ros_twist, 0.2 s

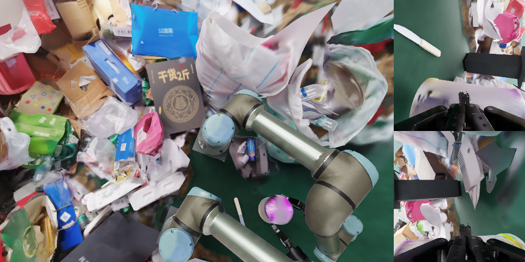R -429 -84 163, 92 -15 -36, -35 10 -93, 1. L -426 67 172, 75 -55 -38, 34 -18 92, 0. Camera 12 -14 1308, 8 -21 -98, -94 -35 0

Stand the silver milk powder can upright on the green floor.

right_twist: {linear: {x: -0.023, y: 0.000, z: -0.041}, angular: {x: -0.06, y: -0.14, z: 0.03}}
right_gripper: {position: 0.000}
left_twist: {linear: {x: -0.028, y: 0.002, z: -0.052}, angular: {x: -0.06, y: -0.15, z: 0.04}}
left_gripper: {position: 0.000}
